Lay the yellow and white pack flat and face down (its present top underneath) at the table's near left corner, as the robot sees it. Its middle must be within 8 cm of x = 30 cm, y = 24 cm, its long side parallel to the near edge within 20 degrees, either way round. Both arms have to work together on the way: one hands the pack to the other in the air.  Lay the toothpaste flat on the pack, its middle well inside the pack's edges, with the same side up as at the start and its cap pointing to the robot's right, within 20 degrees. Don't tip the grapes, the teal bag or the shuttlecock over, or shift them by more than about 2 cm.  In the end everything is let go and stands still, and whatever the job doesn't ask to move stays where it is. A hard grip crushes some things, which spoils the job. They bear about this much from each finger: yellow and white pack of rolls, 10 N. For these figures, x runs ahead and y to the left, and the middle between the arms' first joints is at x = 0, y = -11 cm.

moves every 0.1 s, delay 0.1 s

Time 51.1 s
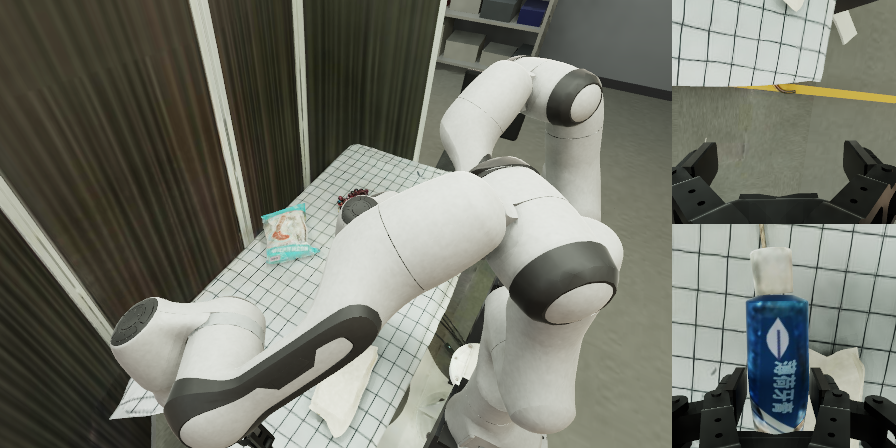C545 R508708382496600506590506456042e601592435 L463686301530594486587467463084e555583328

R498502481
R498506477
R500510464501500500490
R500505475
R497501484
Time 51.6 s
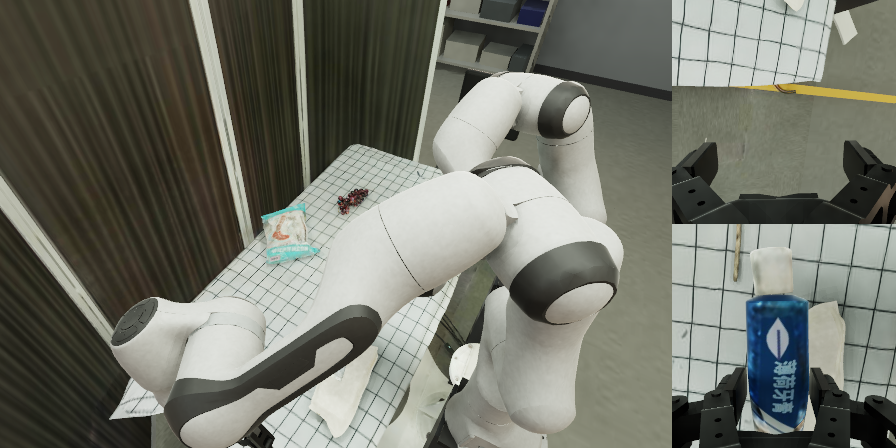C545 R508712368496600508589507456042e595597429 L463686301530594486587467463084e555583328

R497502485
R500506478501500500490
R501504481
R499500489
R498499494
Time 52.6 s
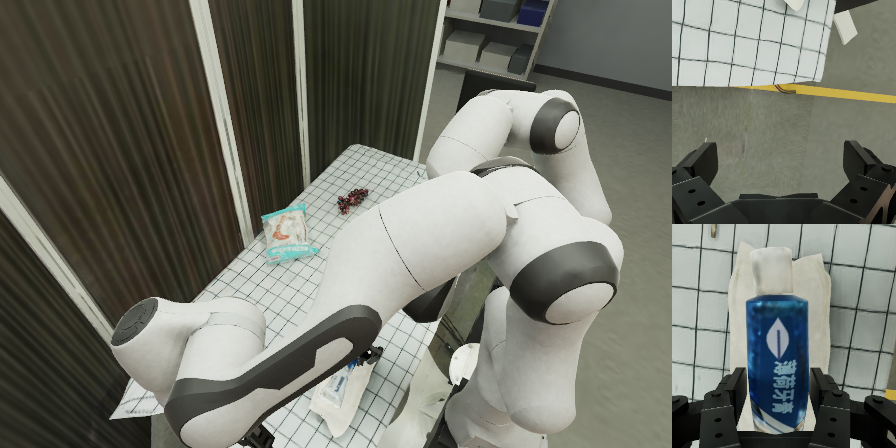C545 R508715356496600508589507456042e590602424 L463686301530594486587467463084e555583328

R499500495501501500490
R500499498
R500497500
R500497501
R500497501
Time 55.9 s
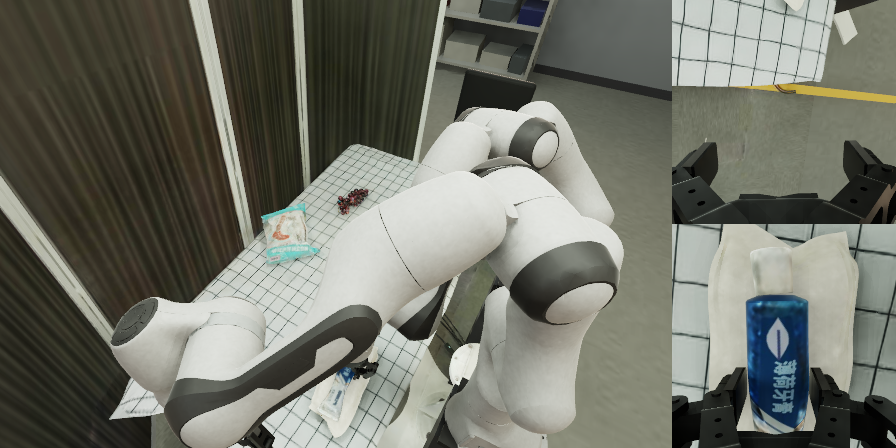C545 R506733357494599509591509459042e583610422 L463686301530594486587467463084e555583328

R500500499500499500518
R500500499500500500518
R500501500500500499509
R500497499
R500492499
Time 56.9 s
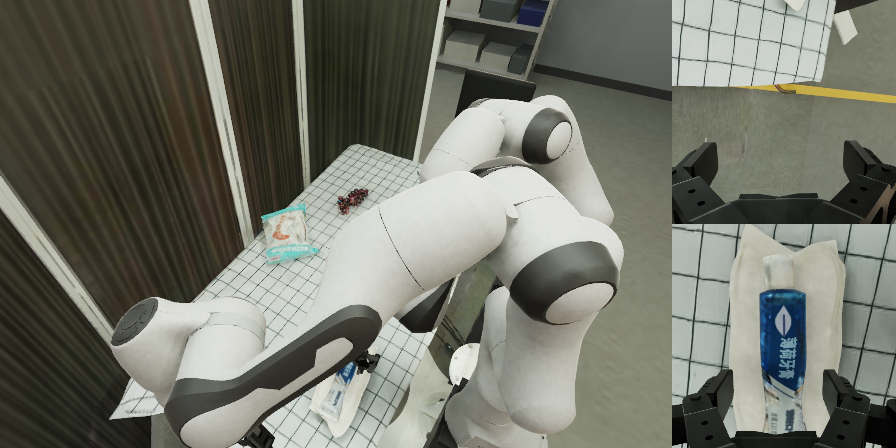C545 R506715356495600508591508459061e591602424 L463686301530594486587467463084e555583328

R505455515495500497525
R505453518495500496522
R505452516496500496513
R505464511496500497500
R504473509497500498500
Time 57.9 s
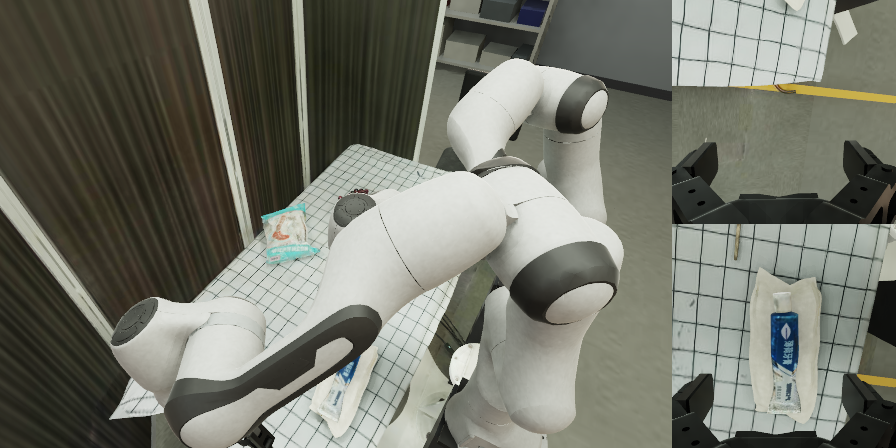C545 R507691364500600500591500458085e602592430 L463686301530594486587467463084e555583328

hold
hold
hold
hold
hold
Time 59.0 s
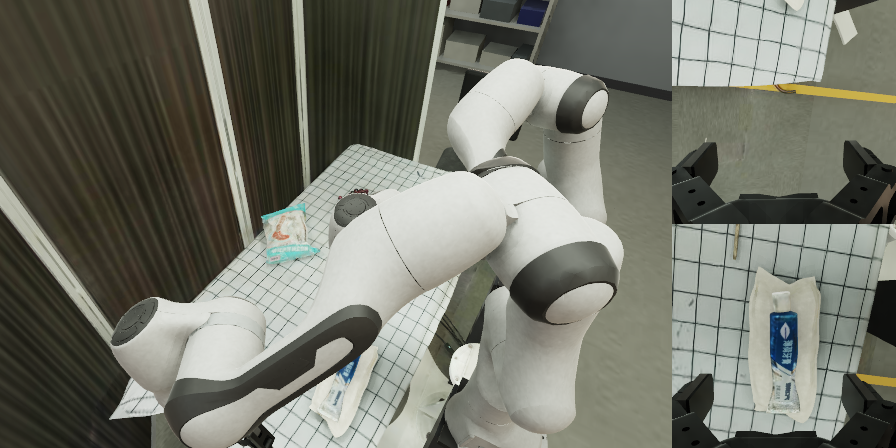C545 R508691364500600500591500458085e602592430 L463686301530594486587467463084e555583328

done
